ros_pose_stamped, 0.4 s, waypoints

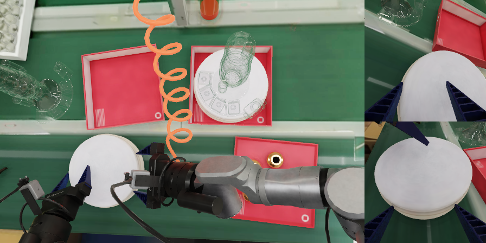R 254 212 57, 3 82 -57, 100 -3 0, 103. L 252 377 80, 76 3 -65, 31 -89 32, 75. Camera 306 7 852, 12 10 -99, 2 -99 -10
right_pose: {position: {x: 0.2541, y: 0.2117, z: 0.0573}, orientation: {x: -0.638, y: -0.616, z: -0.332, w: 0.321}}
right_gripper: {position: 0.1034}
left_pose: {position: {x: 0.2522, y: 0.3775, z: 0.0803}, orientation: {x: 0.881, y: 0.217, z: 0.412, w: 0.082}}
left_gripper: {position: 0.0746}

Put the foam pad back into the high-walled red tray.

right_pose: {position: {x: 0.2548, y: 0.2217, z: 0.0587}, orientation: {x: -0.637, y: -0.616, z: -0.333, w: 0.322}}
left_pose: {position: {x: 0.2523, y: 0.3756, z: 0.0807}, orientation: {x: 0.880, y: 0.218, z: 0.413, w: 0.085}}
left_gripper: {position: 0.0710}
